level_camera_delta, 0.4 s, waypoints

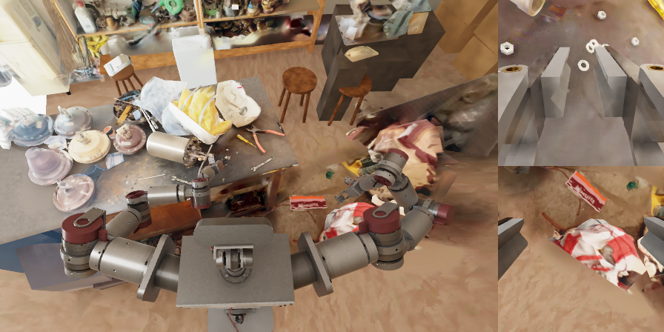R 443 1076 475, 1 96 29, 74 -21 64, 82. L -121 1170 674, 14 72 68, 91 -37 20, 18. Camera 1213, 2 87 49, 100 -2 0

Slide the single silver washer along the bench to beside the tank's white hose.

R500500500500500500500 L503514511500499499501
